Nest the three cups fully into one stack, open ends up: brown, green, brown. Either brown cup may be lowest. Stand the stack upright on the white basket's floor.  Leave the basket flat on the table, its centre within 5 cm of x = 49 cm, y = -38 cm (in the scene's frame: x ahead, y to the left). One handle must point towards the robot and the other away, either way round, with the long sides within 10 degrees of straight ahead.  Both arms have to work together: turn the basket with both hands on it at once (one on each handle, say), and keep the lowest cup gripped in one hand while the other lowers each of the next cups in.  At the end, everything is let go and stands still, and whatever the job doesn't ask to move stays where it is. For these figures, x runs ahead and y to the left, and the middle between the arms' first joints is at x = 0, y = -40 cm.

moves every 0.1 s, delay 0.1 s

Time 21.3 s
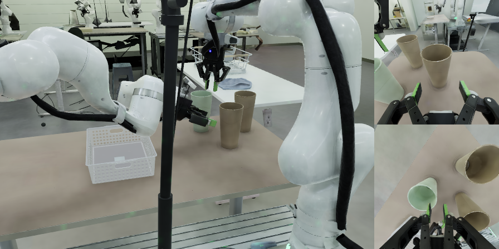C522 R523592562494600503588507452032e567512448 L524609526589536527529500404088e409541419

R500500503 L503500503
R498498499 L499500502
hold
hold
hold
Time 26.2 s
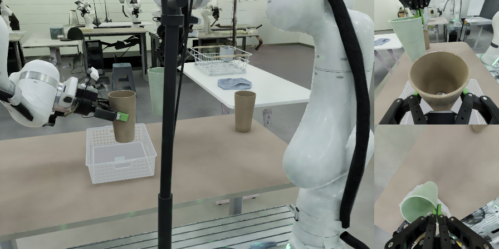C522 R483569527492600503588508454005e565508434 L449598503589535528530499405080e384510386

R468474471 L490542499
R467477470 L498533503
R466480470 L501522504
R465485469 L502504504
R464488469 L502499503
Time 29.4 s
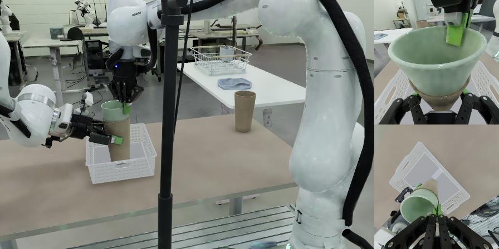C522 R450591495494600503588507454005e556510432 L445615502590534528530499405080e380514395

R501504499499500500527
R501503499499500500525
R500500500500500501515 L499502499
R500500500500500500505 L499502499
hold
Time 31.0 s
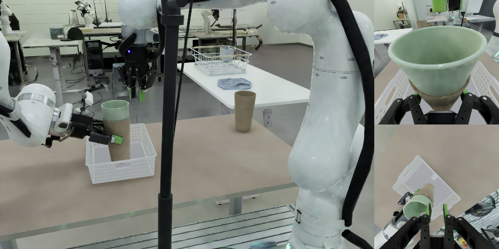C522 R462581502495600502588506453033e562508430 L445615502590534528530499405080e380514395

R556506530
R555506530
R554506529
R554506530
R555506531501499501500
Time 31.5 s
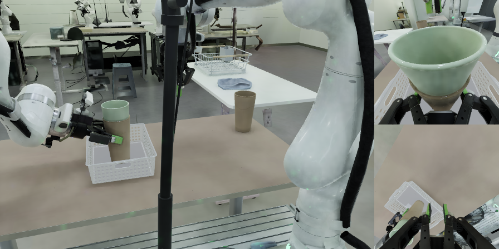C522 R491583518495600502588506453033e571505426 L445615502590534528530499405080e380514395

R554506531
R554506530
R554506531
R555505532
R554505532
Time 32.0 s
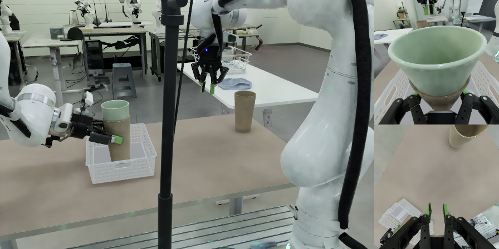C522 R520586535494600503588507454033e576505427 L445615502590534528530499405080e380514395

R553504533
R553504533
R554504534
R553505533
R549505531500500501500
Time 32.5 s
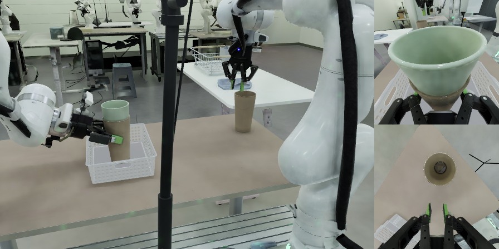C522 R549589552494600503588507454033e577506434 L445615502590534528530499405080e380514395

R545507529
R533508521
R521509515
R507505507
R502501503
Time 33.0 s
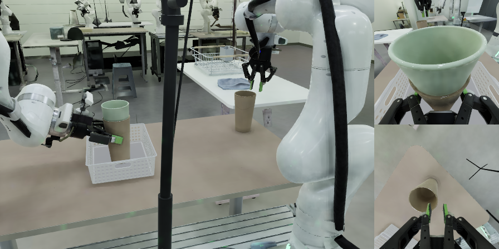C522 R567593563493600503588507454033e577509443 L445615502590534528530499405080e380514395

hold
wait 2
R499506500
R498512500
R498518501
R499520502
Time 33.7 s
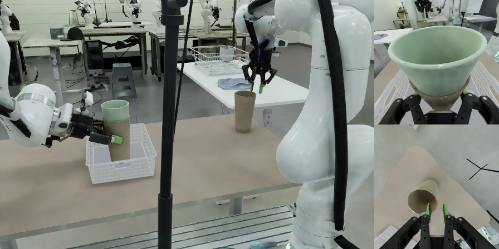C522 R567596564493600503588507454033e577509444 L445615502590534528530499405080e380514395

R499516501
R499513501
R499509501
R499507501
R500504501500500500468
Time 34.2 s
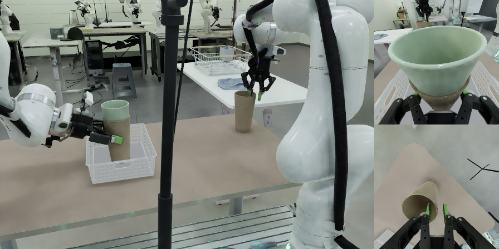C522 R567602564493600503588507454033e576510445 L445615502590534528530499405080e380514395

R500502501500500500468
R500501501500500500471
R500501501500500500482
R500501501500500500492
R500501500500500500495
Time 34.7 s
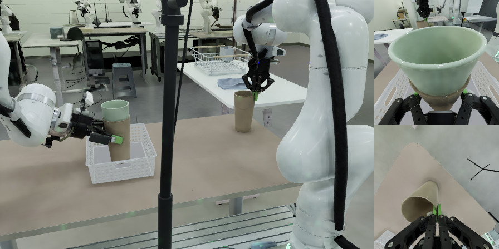C522 R567603564493600503588507454005e576510445 L445615502590534528530499405080e380514395

R500501501500500500495
R493490497500500500495
R486480493
R468468481
R458465473
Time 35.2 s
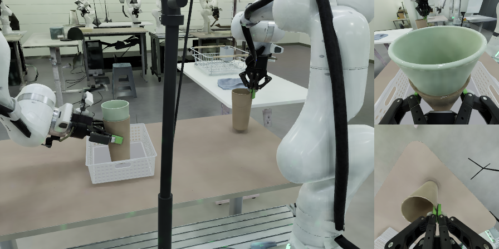C522 R562598562493600503588508454005e576509443 L445615502590534528530499405080e380514395

R450468468
R450471469
R451472469
R450471469
R450470469
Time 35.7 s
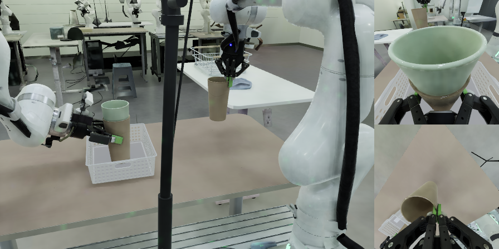C522 R536583547493600503589508454005e576506431 L445615502590534528530499405080e380514395

R450469470
R451468470
R451468470
R451468470
R451468470
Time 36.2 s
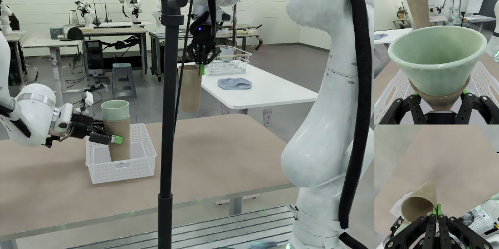C522 R508567530493600503589508454005e574505426 L445615502590534528530499405080e380514395

R450468471
R449469472
R449471471
R449472471
R447475470
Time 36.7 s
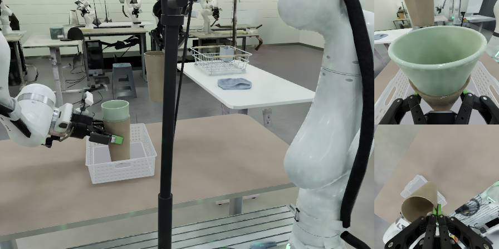C522 R481552514493600503589508454005e567506428 L445615502590534528530499405080e380514395

R446479470
R448488470
R450494472
R463499480
R474501486
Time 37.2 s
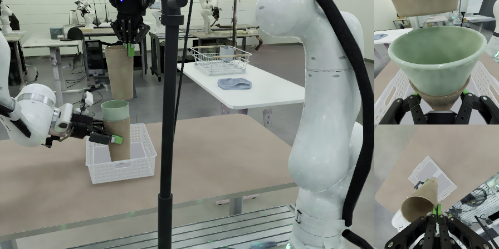C522 R454547498493600503589507454005e555510434 L445615502590534528530499405080e380514395

R491499495
R498497498
R502497501
R502498501
R501498500
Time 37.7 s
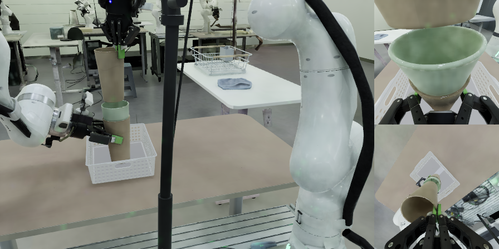C522 R450547496493600503588507454005e552512435 L445615502590534528530499405080e380514395

hold
hold
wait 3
R501511499
R502521498
R501534499
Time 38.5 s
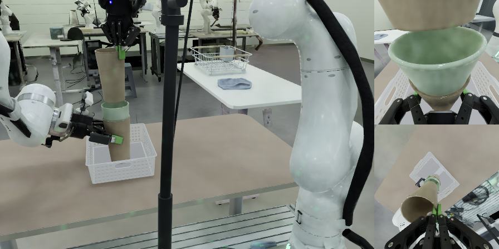C522 R450549496494600503588507454005e552512435 L445615502590534528530499405080e380514395

R500538500
R499544500
R499547500
R500545500
R500542500
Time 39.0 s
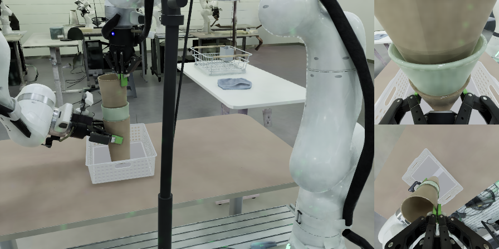C522 R450570495494600503588507454005e556509432 L445615502590534528530499405080e380514395

R500529500
R500520500
R500507500
R500503500
R500502500500500501527
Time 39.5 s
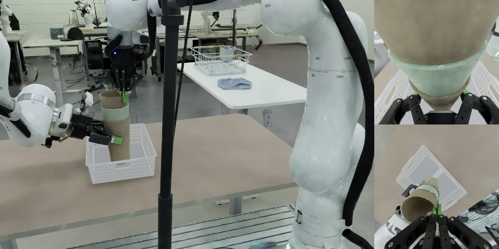C522 R450581495494600504588507454005e557509431 L445615502590534528530500405080e380514395

R500502500500500501527
R500502500500500500525
R500499500499500500515
R500498500499500500505
hold
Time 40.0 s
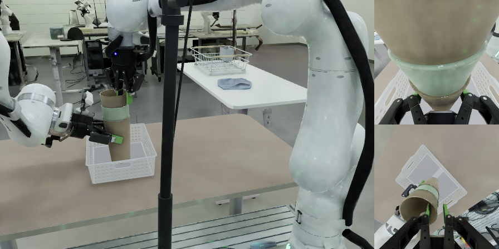C522 R450582495493600503588508454033e557509431 L446614502590534528530499405080e380514395

hold
hold
hold
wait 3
R500496500 L500500500500500500514
R500492500 L500500500501500500507
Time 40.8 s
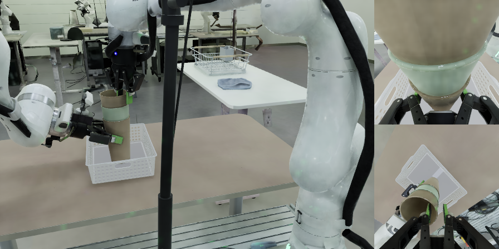C522 R450582495493600503588507454033e557509431 L445615502590534528530499405080e380514394

R501483499 L498499499501500500507
R502476499 L496499498
R503470498 L486496494
R504468498 L478493491
R503473499 L468488488
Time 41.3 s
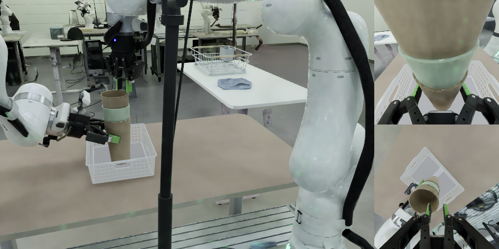C522 R451571495493600503588508454033e557509431 L442613502590534529530500405088e380513393

R502477499 L465487486
R501486499 L468489487
R500491500 L472491489
R500497500 L482495492
L488497494
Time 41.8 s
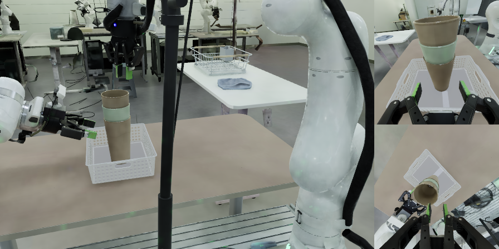C522 R451562495493600503588507454033e557509431 L426607497590533529530501405088e378510385

L496499496
L499500498
hold
L500502499
L500502499
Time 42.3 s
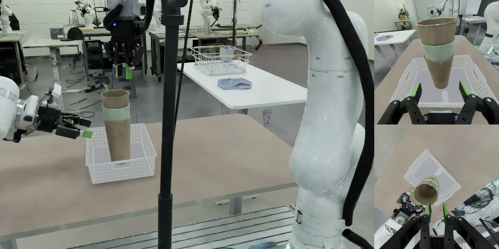C522 R451562495493600503588507454033e557509431 L424606496590533528530500405088e378509384

hold
hold
hold
hold
hold
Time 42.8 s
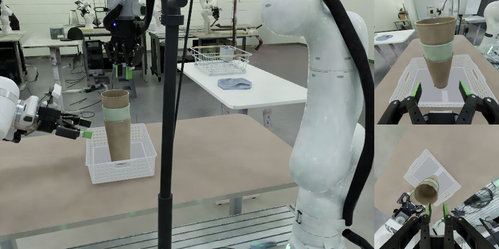C522 R451562495493600503588507454033e557509431 L424607496590534528530500405088e378509384

hold
hold
hold
hold
hold
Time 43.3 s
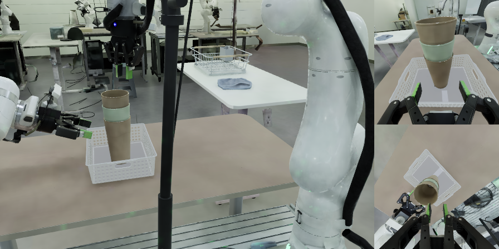C522 R452562495493600503588507454033e557509431 L424607496590534528530500405088e378509384

done
